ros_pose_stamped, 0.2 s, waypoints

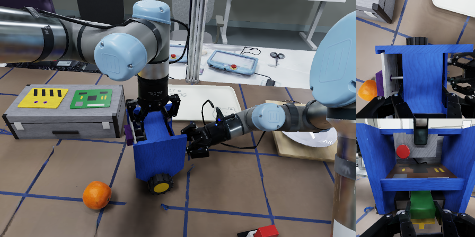R 479 46 77, -33 90 -27, 94 34 1, 45. L 453 111 189, -1 1 -100, 33 -94 -2, 61. Camera -30 24 642, 76 3 -65, 7 -100 4
right_pose: {position: {x: 0.4789, y: 0.0456, z: 0.0770}, orientation: {x: -0.455, y: -0.654, z: -0.348, w: 0.494}}
right_gripper: {position: 0.0446}
left_pose: {position: {x: 0.4529, y: 0.1106, z: 0.1890}, orientation: {x: -0.986, y: -0.169, z: 0.002, w: 0.008}}
left_gripper: {position: 0.0615}

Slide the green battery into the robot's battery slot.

right_pose: {position: {x: 0.4758, y: 0.0490, z: 0.0769}, orientation: {x: -0.454, y: -0.655, z: -0.348, w: 0.495}}
right_gripper: {position: 0.0048}
left_pose: {position: {x: 0.4520, y: 0.1087, z: 0.1881}, orientation: {x: -0.986, y: -0.168, z: 0.004, w: 0.006}}
left_gripper: {position: 0.0210}
